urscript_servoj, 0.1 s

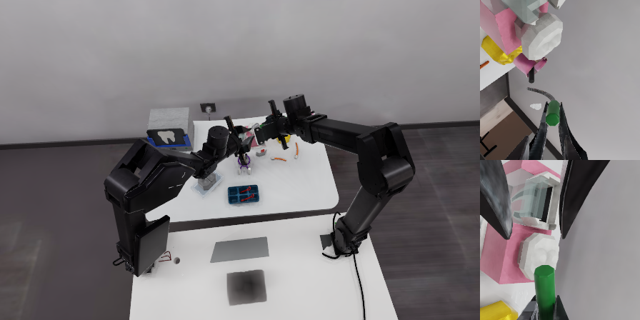R joints 20 99 56 -2 -15 -91, 412 -116 163, 54 48 -69, 68 24 70, 11. L joints -41 112 54 38 4 -128, 377 -60 175, 62 -69 -37, 68 24 69, 22. Camera -115 12 931, 46 -3 -89, -10 -100 -2
servoj([0.3499, 1.7203, 0.9841, -0.0382, -0.2625, -1.5905]) # right
rq_move(223) # right
servoj([-0.7204, 1.9491, 0.9395, 0.6548, 0.0775, -2.2267]) # left
rq_move(190) # left

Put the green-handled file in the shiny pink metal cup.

servoj([0.3176, 1.7583, 1.0053, 0.0284, -0.3138, -1.4983]) # right
rq_move(255) # right
servoj([-0.7008, 1.8608, 0.8513, 0.6498, 0.1143, -2.0635]) # left
rq_move(188) # left
